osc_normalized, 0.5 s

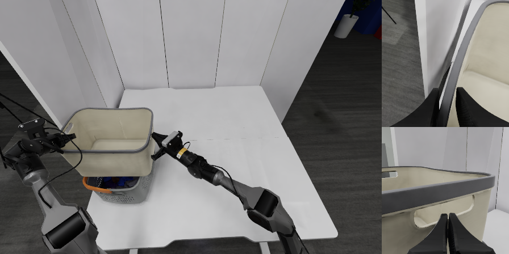R 440 196 368, 64 76 8, 76 -64 -2, 0. L 419 565 387, 75 16 -65, 30 -95 12, 16. Camera -73 72 968, 68 -3 -73, -5 -100 0

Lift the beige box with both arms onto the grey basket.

[0.052, -0.049, -0.081, -0.039, 0.027, -0.024, 1.00, -0.037, 0.050, -0.029, 0.017, 0.002, 0.055, 1.00]
